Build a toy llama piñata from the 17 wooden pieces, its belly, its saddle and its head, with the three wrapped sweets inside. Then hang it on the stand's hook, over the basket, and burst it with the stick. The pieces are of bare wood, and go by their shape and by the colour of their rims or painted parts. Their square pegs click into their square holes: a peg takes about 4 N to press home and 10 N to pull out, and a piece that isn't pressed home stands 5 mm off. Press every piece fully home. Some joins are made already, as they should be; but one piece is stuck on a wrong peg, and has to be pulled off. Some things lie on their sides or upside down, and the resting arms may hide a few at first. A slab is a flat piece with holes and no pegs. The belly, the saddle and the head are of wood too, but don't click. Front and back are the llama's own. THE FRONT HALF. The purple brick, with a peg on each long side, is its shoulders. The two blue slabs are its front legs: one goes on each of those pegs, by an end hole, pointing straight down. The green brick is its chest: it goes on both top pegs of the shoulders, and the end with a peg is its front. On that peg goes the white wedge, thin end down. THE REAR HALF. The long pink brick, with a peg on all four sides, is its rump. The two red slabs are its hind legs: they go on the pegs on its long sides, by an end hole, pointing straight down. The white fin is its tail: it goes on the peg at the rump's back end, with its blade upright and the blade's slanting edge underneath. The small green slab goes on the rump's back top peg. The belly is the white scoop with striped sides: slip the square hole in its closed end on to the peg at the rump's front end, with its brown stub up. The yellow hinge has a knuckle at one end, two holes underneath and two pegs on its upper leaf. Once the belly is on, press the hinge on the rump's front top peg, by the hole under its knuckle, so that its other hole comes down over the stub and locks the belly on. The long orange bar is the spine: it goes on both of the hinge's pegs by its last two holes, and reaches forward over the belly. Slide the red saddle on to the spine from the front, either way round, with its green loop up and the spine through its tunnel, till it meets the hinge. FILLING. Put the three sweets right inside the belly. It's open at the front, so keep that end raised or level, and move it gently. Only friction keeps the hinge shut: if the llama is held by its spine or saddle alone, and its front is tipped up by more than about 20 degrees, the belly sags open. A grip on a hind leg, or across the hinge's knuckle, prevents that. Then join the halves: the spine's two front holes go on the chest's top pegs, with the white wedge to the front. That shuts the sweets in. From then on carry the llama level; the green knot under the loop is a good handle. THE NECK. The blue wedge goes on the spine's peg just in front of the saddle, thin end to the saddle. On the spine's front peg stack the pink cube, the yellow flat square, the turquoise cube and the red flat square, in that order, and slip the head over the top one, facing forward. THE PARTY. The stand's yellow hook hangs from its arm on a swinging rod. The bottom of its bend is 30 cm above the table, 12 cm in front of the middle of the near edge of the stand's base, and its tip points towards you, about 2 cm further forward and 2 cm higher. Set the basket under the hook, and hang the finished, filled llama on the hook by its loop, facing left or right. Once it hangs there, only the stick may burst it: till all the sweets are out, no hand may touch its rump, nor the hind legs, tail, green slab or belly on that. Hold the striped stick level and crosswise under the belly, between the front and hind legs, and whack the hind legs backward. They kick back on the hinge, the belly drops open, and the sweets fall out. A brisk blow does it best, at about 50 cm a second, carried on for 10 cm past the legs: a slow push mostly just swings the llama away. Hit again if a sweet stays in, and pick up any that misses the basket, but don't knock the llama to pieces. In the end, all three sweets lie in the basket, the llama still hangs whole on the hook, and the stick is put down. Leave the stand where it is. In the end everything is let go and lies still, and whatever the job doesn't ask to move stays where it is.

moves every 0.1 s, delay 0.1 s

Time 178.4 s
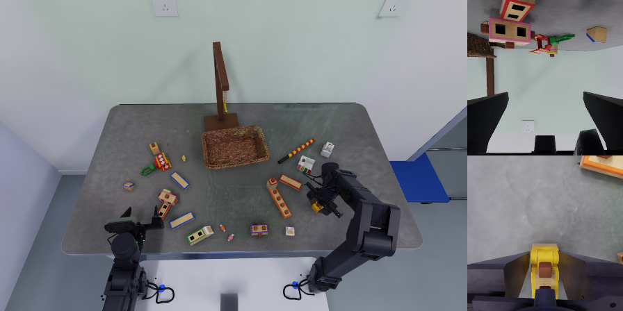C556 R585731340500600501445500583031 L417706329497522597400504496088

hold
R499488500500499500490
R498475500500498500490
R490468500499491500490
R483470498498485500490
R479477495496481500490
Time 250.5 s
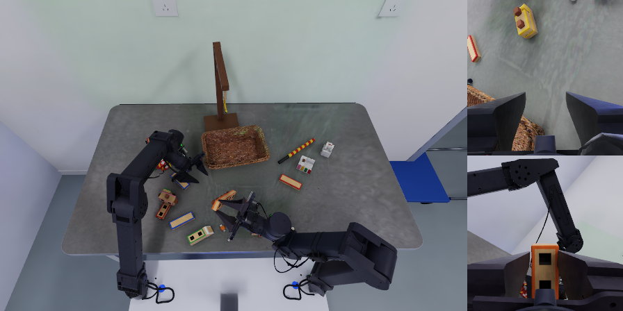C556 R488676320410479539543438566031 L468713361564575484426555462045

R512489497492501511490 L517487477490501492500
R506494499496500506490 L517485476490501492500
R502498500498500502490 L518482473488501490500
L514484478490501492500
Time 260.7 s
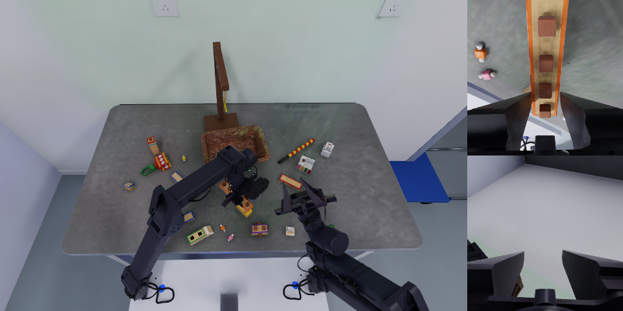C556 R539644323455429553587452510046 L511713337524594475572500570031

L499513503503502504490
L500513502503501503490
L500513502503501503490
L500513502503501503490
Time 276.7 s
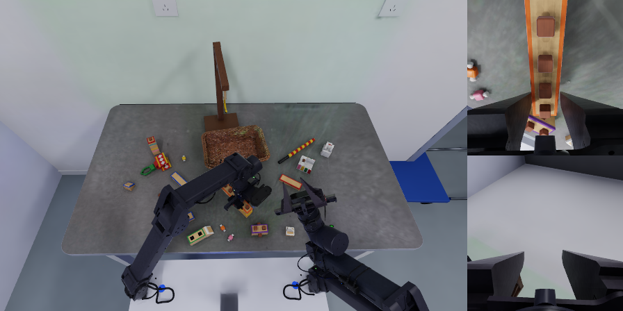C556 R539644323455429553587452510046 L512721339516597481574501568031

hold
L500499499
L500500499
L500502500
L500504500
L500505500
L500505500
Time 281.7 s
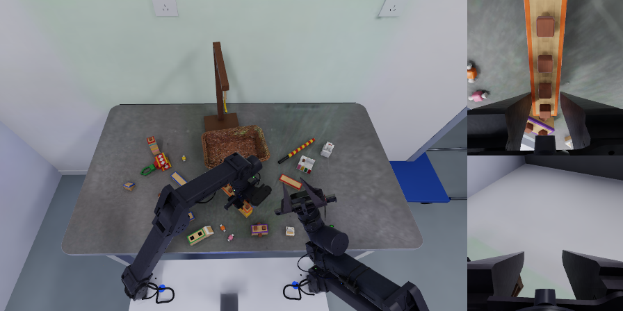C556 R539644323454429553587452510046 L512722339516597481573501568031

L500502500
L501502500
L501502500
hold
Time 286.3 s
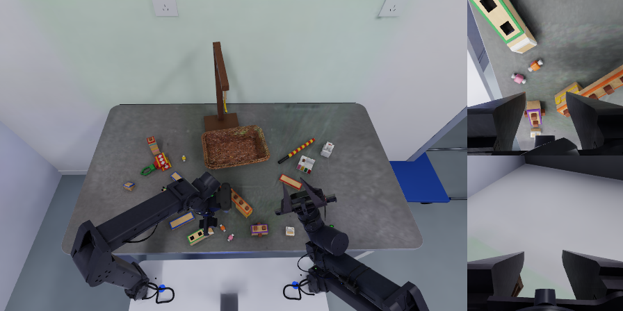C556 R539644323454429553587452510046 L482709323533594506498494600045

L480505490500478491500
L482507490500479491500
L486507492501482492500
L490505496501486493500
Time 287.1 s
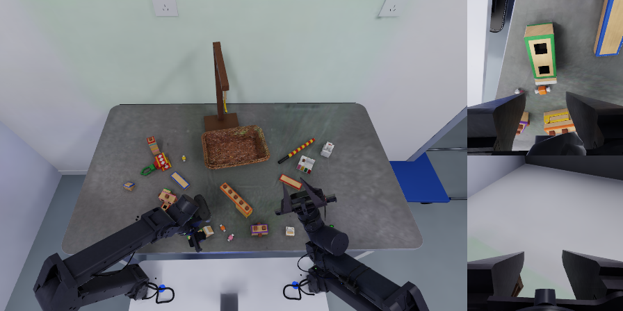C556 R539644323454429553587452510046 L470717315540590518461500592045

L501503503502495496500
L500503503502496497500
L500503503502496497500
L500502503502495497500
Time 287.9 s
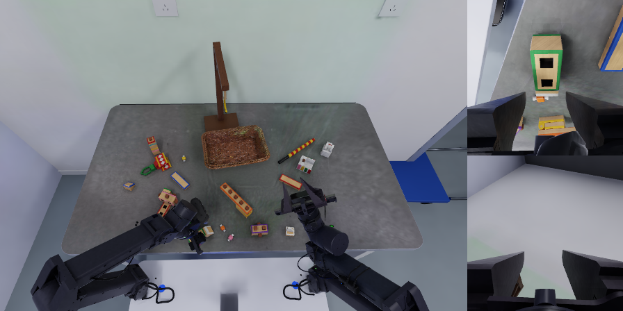C556 R539644323454429553587452510046 L469721314542589520453502588045

L502496504502499498500
L501496504
L501496503
L502496503
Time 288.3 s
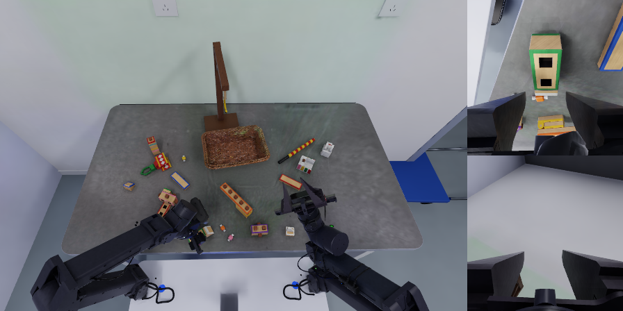C556 R539644323454429553587452510046 L469721314542588521453502588045

L502496503
L502496502
L502496502
L502496503
L502496503
L502496503
L502496503
L502496503
L501496503
L501498502
hold
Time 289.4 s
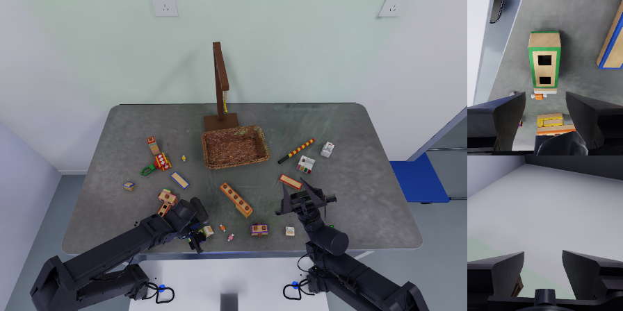C556 R539644323454429553587452510046 L470721314543588522453501588045

hold
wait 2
L503506501
L505512501
L503512501501499500500
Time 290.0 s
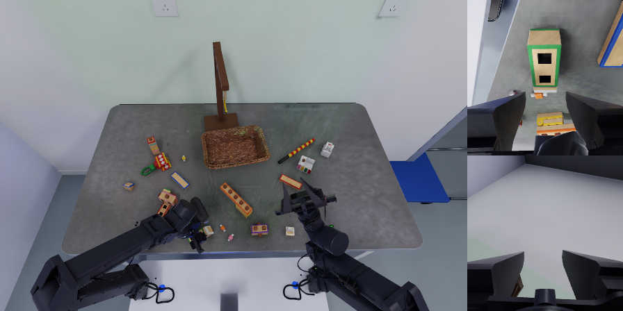C556 R539644323454429553587452510046 L471722315543587522453501588045

L503509503
L504508504
L504508503
L503508502
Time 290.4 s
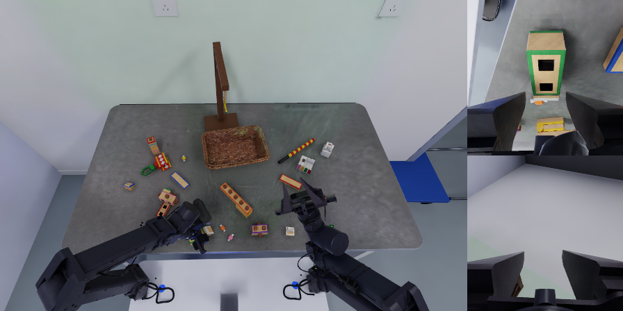C556 R539644323454429553587452510046 L472725315543587523452501588045

L503507502
L502506502
L501505502
L501505502
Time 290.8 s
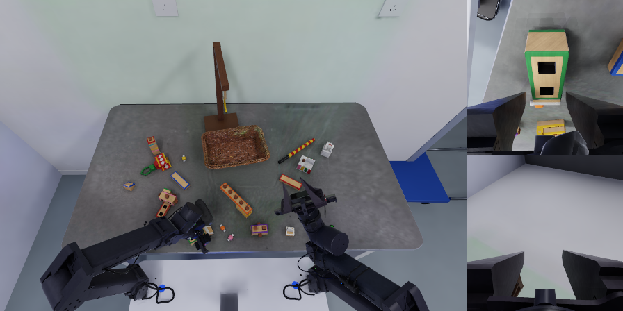C556 R539644323454429553587452510046 L473728316544587523452501588045

L500504501500500500460
L500503501500500500460
L499502500500500501469
L499501500500500501470
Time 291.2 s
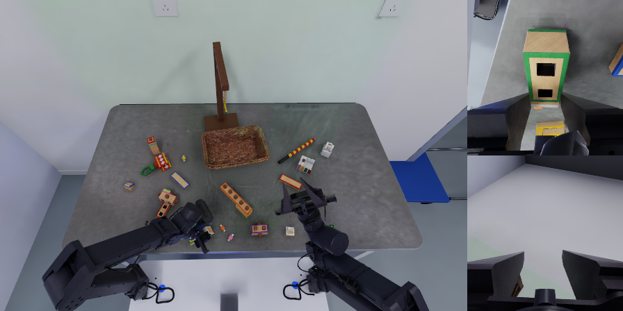C556 R539644323454429553587452510046 L474728316544587523452501588031

L499502500500500501470
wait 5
R495503506500501496500 L500489501500498500490
R490506511499503491500 L501477503500497499490
R484511517499505485500 L505473510501491495490
R481515521499506481500 L507477514502486492490
R480519522499505479500 L507484517503483490490
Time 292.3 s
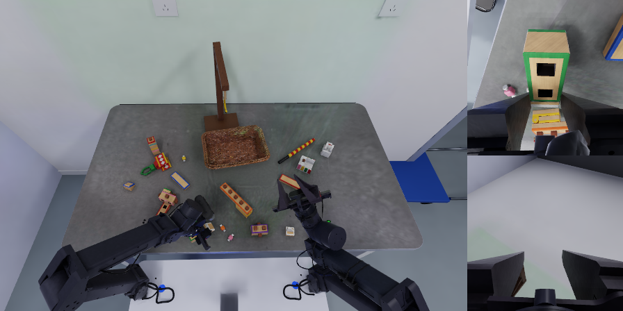C556 R535646327448435556581441507046 L475722318544586527446501584031

R480520522499505479500 L510485520504482488490
R480522521499504478500 L511486520503482487490
R481523521500503478500 L510487519503482486490
R482524519500502477500 L509487518502483485490
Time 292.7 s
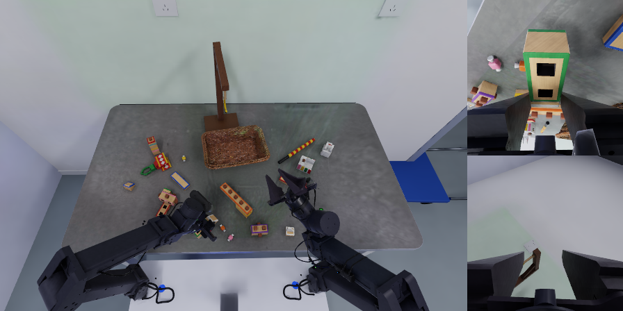C556 R528653335436452560563422504046 L477718324548578540430507571031

R483525518500501477500 L509486518502483485490
R484527517501500478500 L508484518502483484490
R485529516501499478500 L507484517502483484490
R486529514502497478500 L507483516502484484490
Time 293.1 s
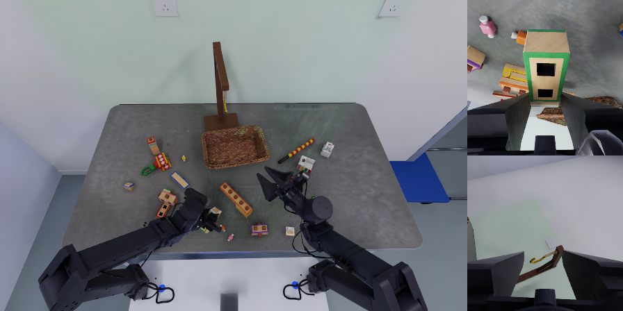C556 R522662341425471560539408505046 L480715329551569552419519555031

R487529513502496478500 L506482516502485483490
R488531511502494479500 L505482515502485482490
R490531509502493479500 L504482514501485482490
R491531507503491480500 L503481513501486482490
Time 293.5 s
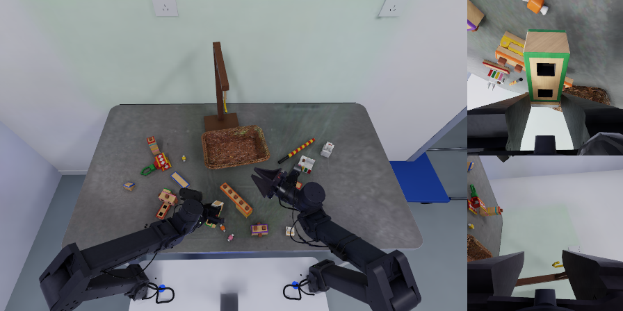C556 R517672346417492555513401505046 L482711334553557562415534540031

R492531505503490480500 L503481513501486481490
R493531502503488482500 L502481512501487481490
R494531500503486483500 L502480512501488481490
R497519500502491490500 L501480511500488480490
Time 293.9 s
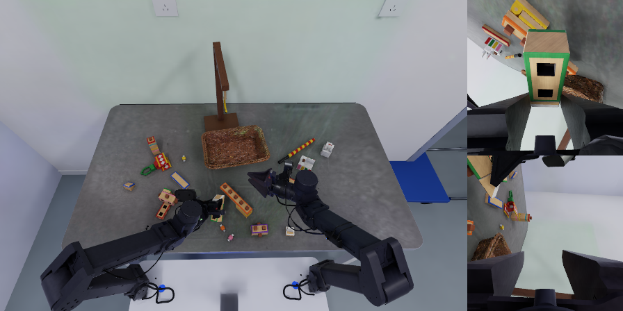C556 R514683348410512543488401503046 L483706337553546571419552527031

R499507499502496495500 L501480511500488480490
L500481510500489480490
R500498502 L500480510500489480490
R500499502 L499480509500490479490
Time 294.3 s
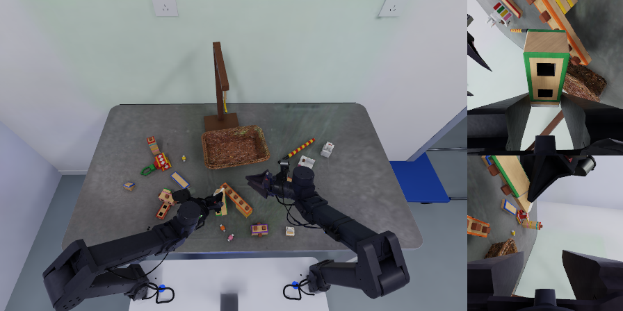C556 R513687348409518537481402502046 L484701340552534578431570516031

R500499502 L499481509500491479490
R500499502 L499481509500491479490
R500499502 L499481508500491479490
R500498502 L498482508500492478490
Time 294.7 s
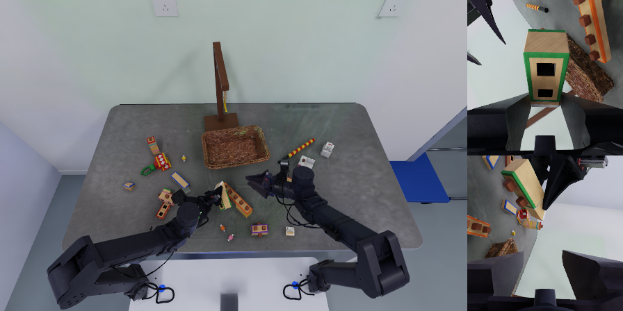C556 R513687348409518537481402502046 L485696343550521584449585509031

R500498502 L498483508499493478490
R500498501 L498483509499493478490
L498483510500493478490
L500484511500494478490
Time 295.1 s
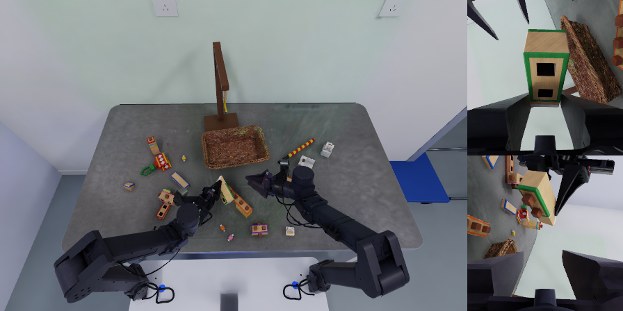C556 R513687348409518537481402502046 L485692345546510588471596504031

L502484513500494478490
L506490517501495478490
L507495519501496480490
L506496516501497485490
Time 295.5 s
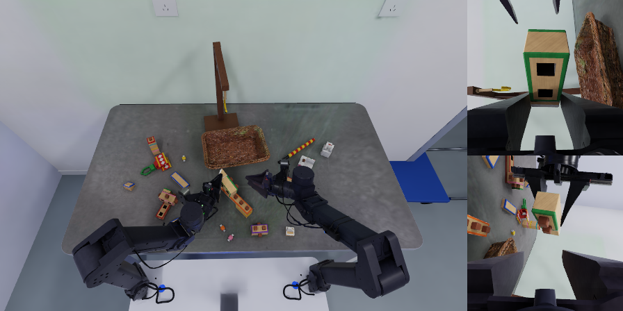C556 R513687348409518537481402501046 L488690351542499591496600503031

L504496513501497488490
L503499510501498490490
L502501509501499492490
L502500508501499493490
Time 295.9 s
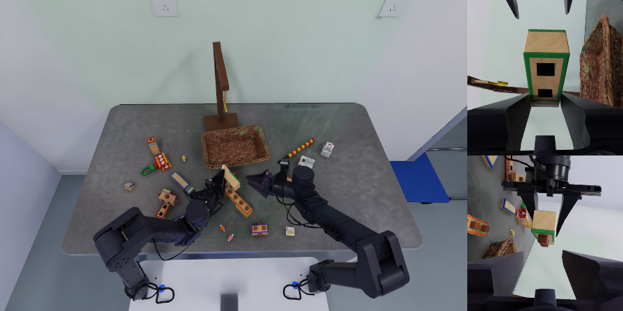C556 R513686348409518537481402501046 L490691355539493592510599503031

L502499507501499494490
L502500507501499494490
L501501507501499495490
L501501506500499496490
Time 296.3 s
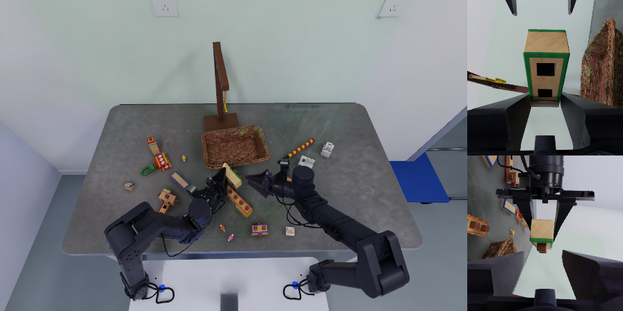C556 R513686348409518537481402501046 L492693358537490592518598504031

L500499503500499497490
L499498502
L499498501
hold
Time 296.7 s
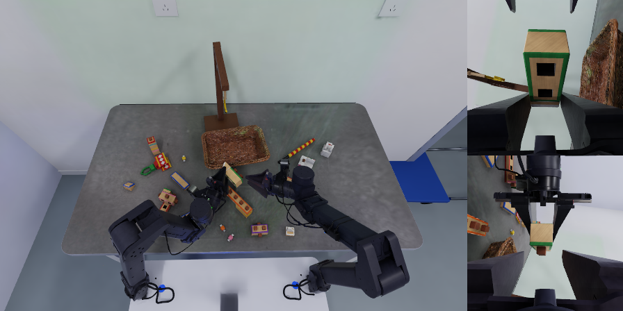C556 R513686348409518537481402501046 L492693359536489593520598504031

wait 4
R494503504500500502500
R488506508499499503500
R483505509
R483502508
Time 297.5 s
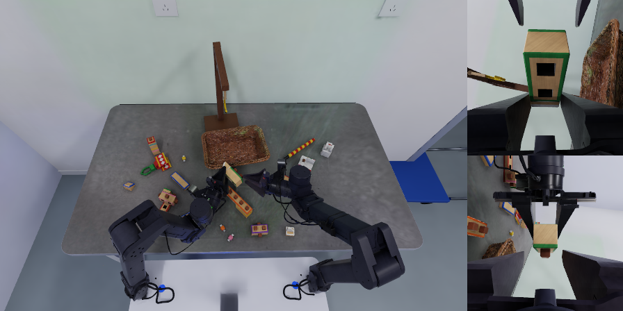C556 R510688350408516537483402501046 L492693359536489593520598504031

R486500506
R489501505
R490502504
R491502504
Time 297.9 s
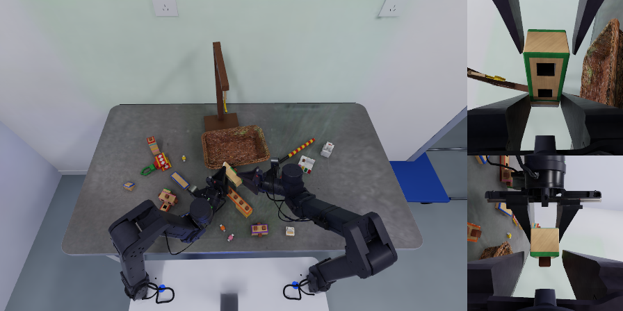C556 R505689353408516536483401501046 L492693359536489593520598504031

R492502503
R492501503
R493501502
R495501502
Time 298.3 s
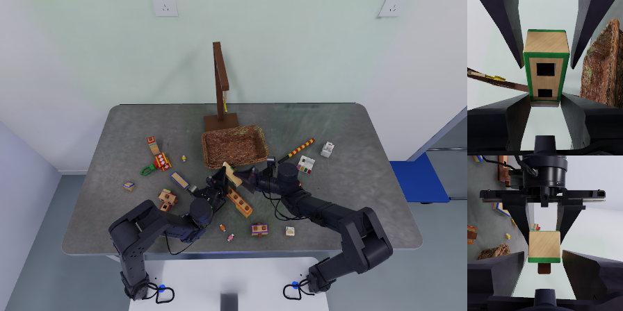C556 R502689354408516537483401501046 L492693359536489593520598504031

R495501502
R496501501499501500460
R498501500499501500460
R499501499499500500469
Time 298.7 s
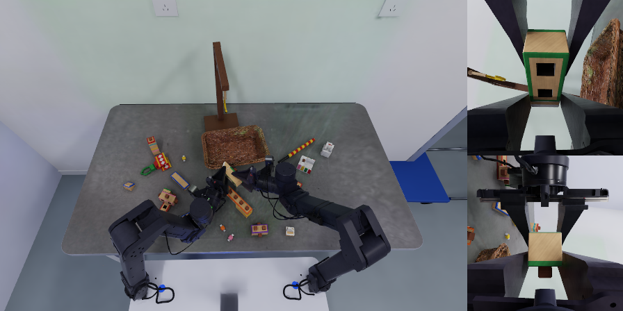C556 R501689355409516537483401501031 L492692359536489593520598504031

R500501499499500500470
R499501499499500500470
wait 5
L500501500500500500516
L500501500500500500516
L500500500500500500513
hold
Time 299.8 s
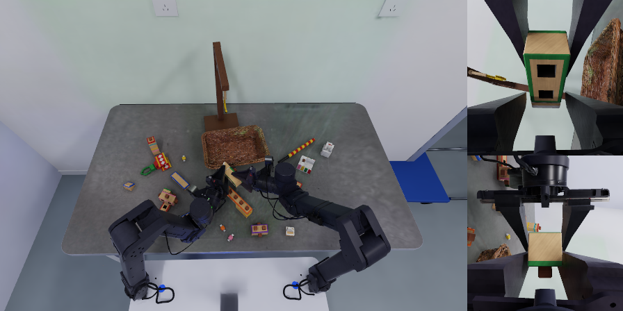C556 R501690354409516537483401502031 L492692359536489593520598504044

hold
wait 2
L498502492
L495503485
L490503478
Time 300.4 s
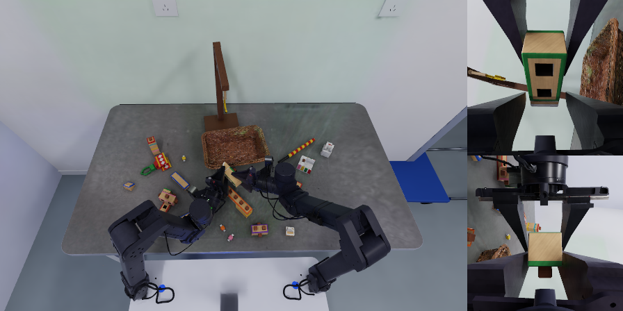C556 R501690354409516537483401502031 L492693357536489593520598504045

L488502474
L492500484
L497498494
L499499499
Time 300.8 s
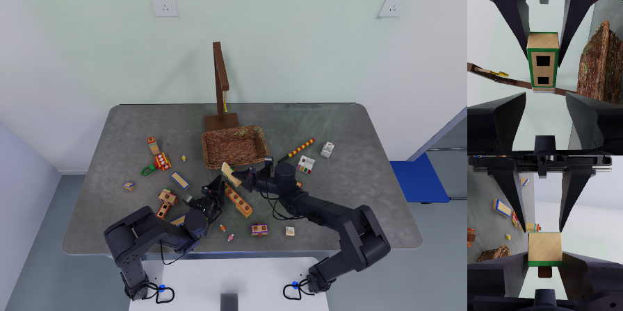C556 R501690354409516537483401502031 L489694350536489593520598504045

hold
R502498499503499497490
R504496498506498494490
R506495495510496491490
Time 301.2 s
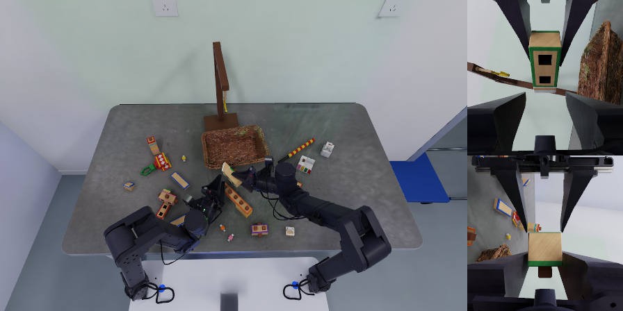C556 R501689354409517537481402500031 L489694350536488593520598504045

R507495493513494488490
R508500491514493487490
R508505490514492486490
R508509489514492486490
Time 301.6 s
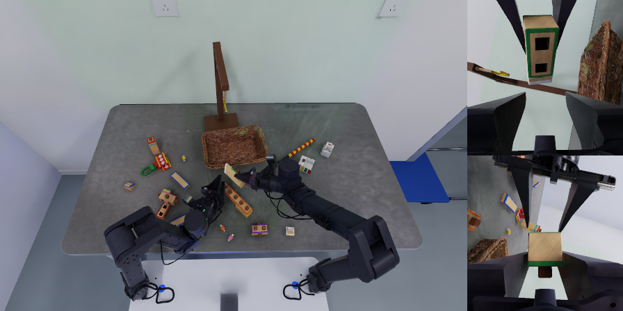C556 R504687351409524534469407482031 L489694350536488593520598504045

R509509489515491487490
R509510488515490488490
R509510487515490488490
R509510485515489488490
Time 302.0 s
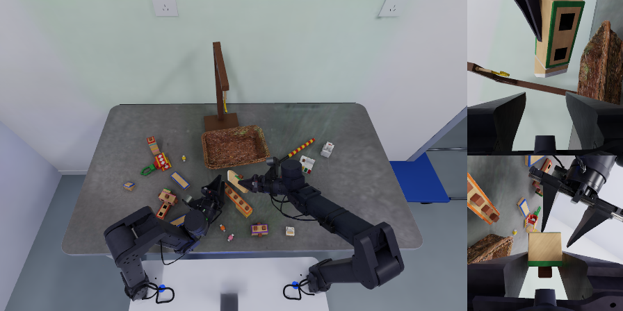C556 R507690347410532529458418462031 L489694350536488593520598504045

R509511485515488489490
R510512484514487490490
R510511483514487490490
R509511481514487491490
